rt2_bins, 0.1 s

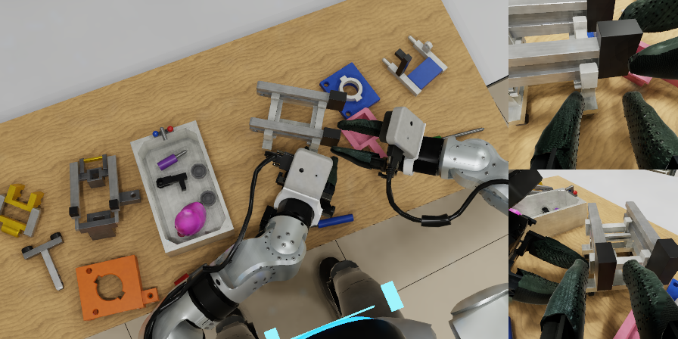R 287 -138 118, 61 75 -26, 78 -63 0, 27. L 280 -103 78, 64 -59 -49, -68 -73 -1, 30. Camera 85 78 951, 24 -10 -97, -38 -92 0

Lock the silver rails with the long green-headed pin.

0 125 125 129 128 128 128 160 127 128 129 127 128 127 151
